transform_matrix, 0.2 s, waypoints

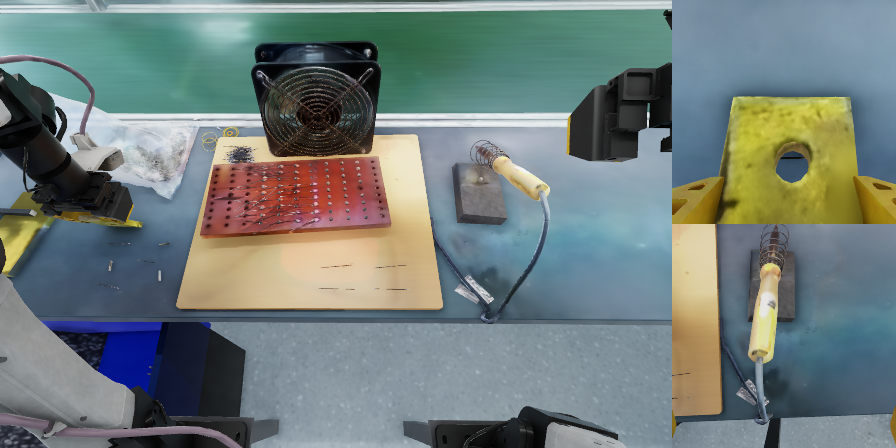R 275 -280 311, 49 -3 -87, -4 -100 1, 94. L 337 410 58, -5 3 -100, -2 -100 -3, 53. Camera 51 -1 553, 48 2 -88, 1 -100 -1
right matrix: 0.874 -0.036 0.485 0.275 -0.026 -0.999 -0.028 -0.280 0.486 0.012 -0.874 0.311; gripper: 0.094
left matrix: 0.998 -0.022 -0.054 0.337 -0.020 -0.999 0.034 0.410 -0.055 -0.033 -0.998 0.058; gripper: 0.053

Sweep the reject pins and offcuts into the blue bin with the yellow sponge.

right matrix: 0.873 -0.036 0.486 0.275 -0.026 -0.999 -0.028 -0.280 0.487 0.012 -0.874 0.311
left matrix: 0.992 -0.107 -0.074 0.256 -0.104 -0.994 0.043 0.414 -0.078 -0.035 -0.996 0.054; gripper: 0.013
